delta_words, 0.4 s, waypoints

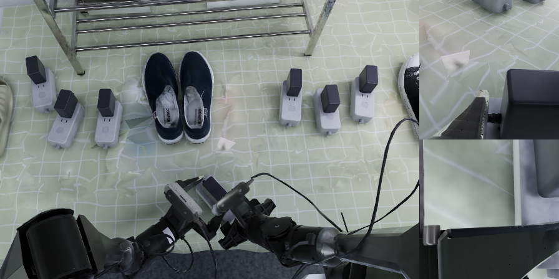R 54 826 157, -31 88 36, 76 1 65, 51. L 3 791 201, 69 32 64, 68 0 -73, 85. Camera 854, 0 92 39, 100 0 0

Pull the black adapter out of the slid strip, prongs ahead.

R right 0 cw 1 close 10 L left 5 down 3 tipaway 0 close 70
